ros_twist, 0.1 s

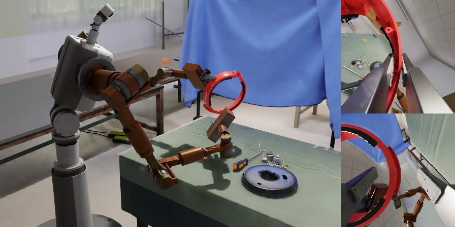R 745 -95 172, 38 92 -4, -54 19 -82, 56. L 733 -68 364, 41 -91 5, -59 -23 77, 8. Base. Head -17 48. Camera -221 -1736 884, 37 86 -34, 92 -40 0

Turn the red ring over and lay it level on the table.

right_twist: {linear: {x: 0.001, y: -0.006, z: -0.001}, angular: {x: 0.00, y: 0.00, z: 0.00}}
right_gripper: {position: 0.056}
left_twist: {linear: {x: -0.001, y: 0.009, z: 0.006}, angular: {x: 0.00, y: 0.00, z: 0.00}}
left_gripper: {position: 0.000}
cmd_vel: {linear: {x: 0.000, y: 0.000}, angular: {z: 0.00}}
head: {pan: 0.00, tilt: 0.00}
